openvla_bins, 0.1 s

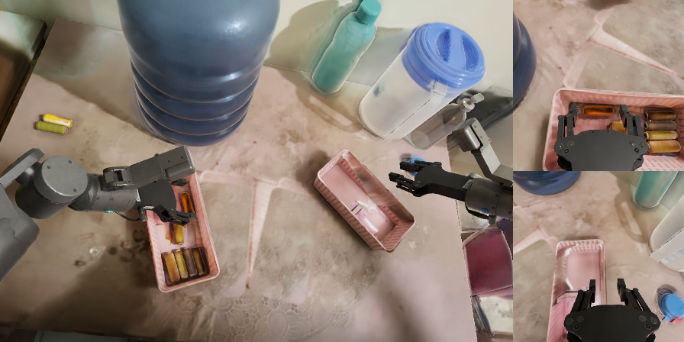R 304 2 708, -60 -24 76, 73 -55 41, 34. L -142 56 670, 51 13 85, 32 89 -33, 66. Camera 706, 21 -40 -89

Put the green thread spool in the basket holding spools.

128 128 128 128 128 128 124 131 123 116 128 128 128 235
